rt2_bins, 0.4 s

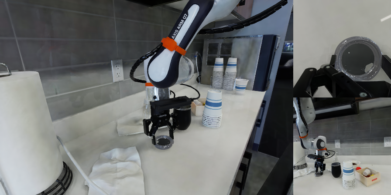R 443 180 21, -20 5 -98, 23 97 0, 77. Camera 69 537 373, 76 -57 -31, -61 -79 -3

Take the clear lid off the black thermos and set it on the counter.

0 128 128 128 128 128 127 145
